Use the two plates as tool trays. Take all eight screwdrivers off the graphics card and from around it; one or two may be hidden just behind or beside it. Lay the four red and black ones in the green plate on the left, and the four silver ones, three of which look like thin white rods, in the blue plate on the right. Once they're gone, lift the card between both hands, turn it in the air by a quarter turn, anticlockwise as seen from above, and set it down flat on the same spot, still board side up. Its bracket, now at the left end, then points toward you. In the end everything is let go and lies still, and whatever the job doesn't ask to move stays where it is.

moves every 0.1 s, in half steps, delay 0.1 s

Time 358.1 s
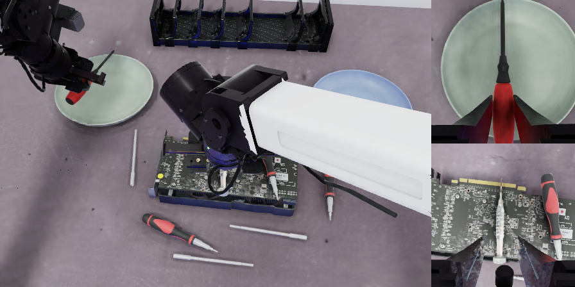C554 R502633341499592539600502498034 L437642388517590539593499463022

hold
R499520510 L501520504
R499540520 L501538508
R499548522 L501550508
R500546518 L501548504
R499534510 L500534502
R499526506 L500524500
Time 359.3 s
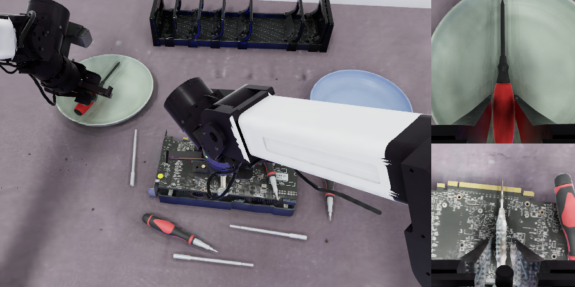C554 R502644345500592540600501497015 L437652390517590540593499463028

R500502498498498500491 L497506494
R500502498498498500491 L497506494
R500502498500500500491 L499504496
R506480501 L503474494
R515458504 L507446493500498500500
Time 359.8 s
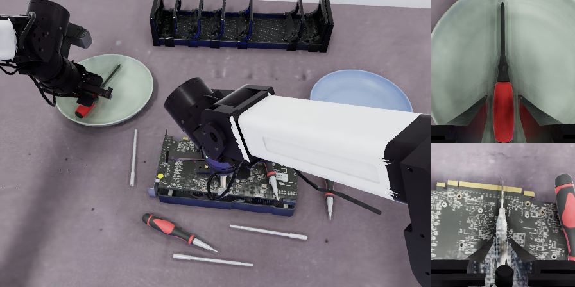C554 R502644345500592540600501498011 L437653389517590539593499463032

R532450512 L521428491502492498500
R543456521 L535430488502488498500
R553474523 L549454476500486498500
R556482525 L555468471500484500500
R558490525 L561482470500484500505
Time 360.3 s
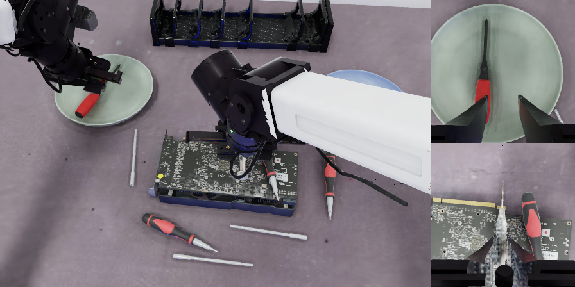C554 R511636349500592539600501497011 L445640386517590540594497467032

R556494527 L558490468500482500505
R554496527 L558494468500482498505
R554494527 L557492471502482498500
R554494527 L557492471502482498500
R554494527 L559492472502482500500
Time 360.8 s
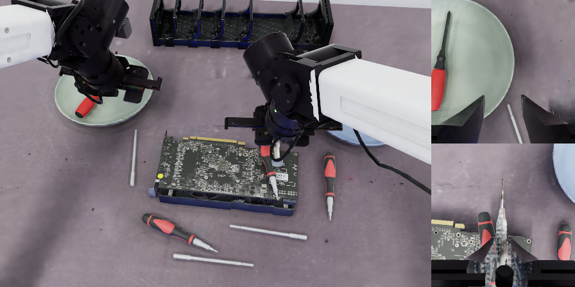C554 R527636356500592539600501497011 L463639377514590541597495478039

R554494527 L559492472502482500500
R554494527 L559492472502480500500
R554492529 L557492475502480498500
R554492529 L557492475500482500500
R552494532 L557492475502482500500
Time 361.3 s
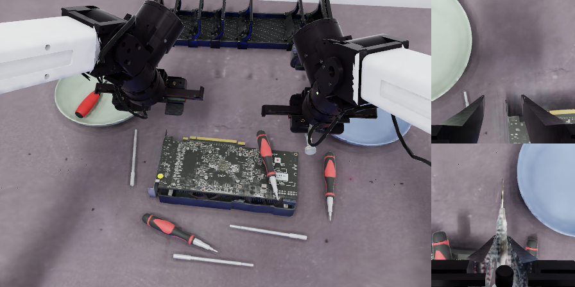C554 R540636361500592538600502497011 L477638370511590542599493488039

R552494532 L557494473502482500500
R552494532 L557494473502480500500
R554492529 L557492475502480500500
R554494529 L557494473502482500500
R554494529 L555494473502482500500
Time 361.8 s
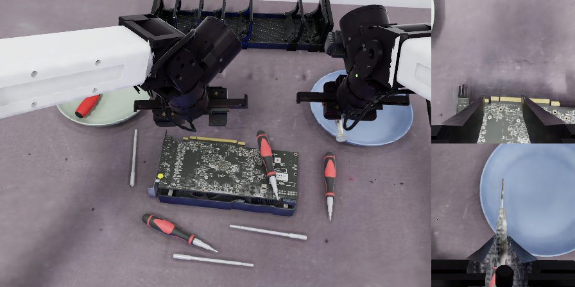C554 R554636367500592539600502496011 L494638362508590542600492498039

R554496527 L555494475502482502500
R554496527 L555492475502482502500
R554496527 L555494473502482502500
R548498526502498498490 L549496474502482502500
R530498516 L528496484502486502500
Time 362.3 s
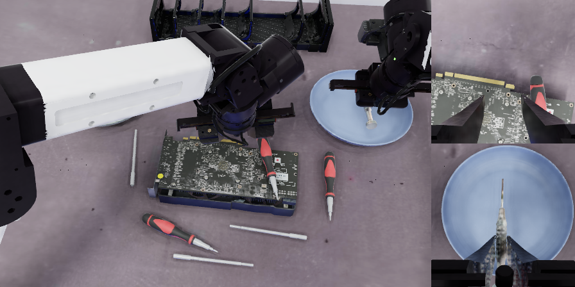C554 R569636374500592539600501496011 L511637354505591542599490510039

R522504513 L519496490502488504500
R522508515 L519494494504490503500
R524510515 L519496492504492503500
R518506516 L519496490502494504500
R512502517 L511496495504494503500
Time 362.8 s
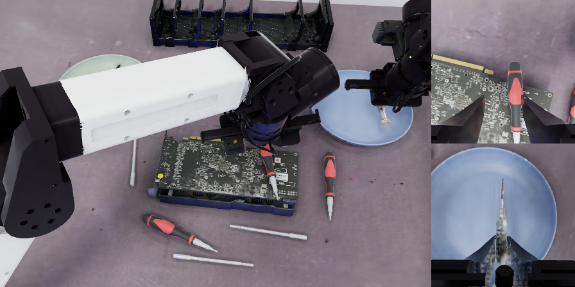C554 R574639376500592538600501497011 L517637351503591542598490514039

R510502515 L506496497504494503500
R512502513 L508496499504494503500
R509502511 L508496499504496503500
R509500511 L506498497502496504500
R507500511 L504496499502496504500
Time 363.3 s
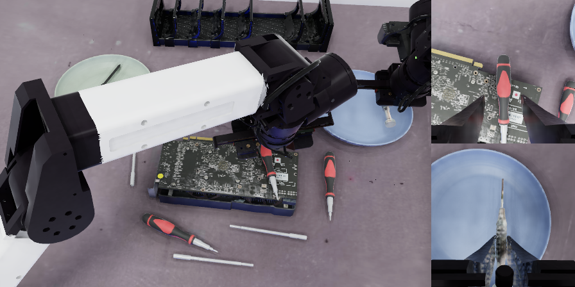C554 R577640377500592539600501497011 L521636350503591542598490516039

R505498509 L500496502504496503500
R501496508 L494498503504496503500
R499494508 L495498505504498503500
R499496508 L495498505
R499496506 L493498505
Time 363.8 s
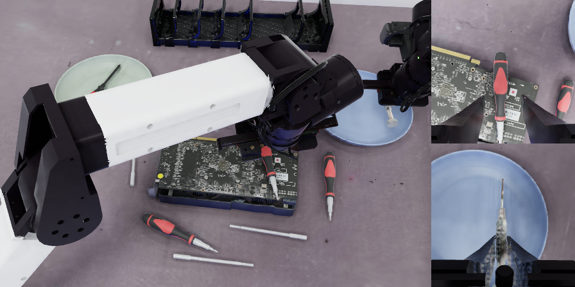C554 R578641378500592539600501497011 L522636349502591542598490517039

R499496506 L494498503
R499496506
R499498504
hold
hold
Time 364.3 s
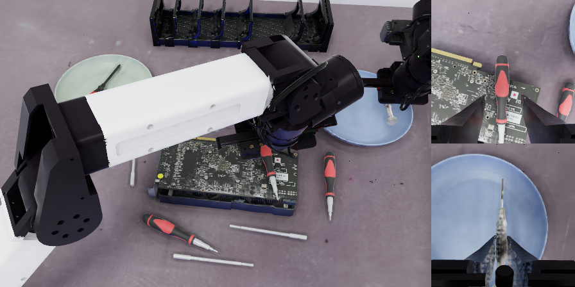C554 R578640379500592540600501497011 L521636350501590544598491518039

hold
R501520504 L499520510
R501540510 L499540522500502500500
R503550510 L503546526
R503548506 L503546524500504498500
R502532504 L506534513
R502522502 L507524507
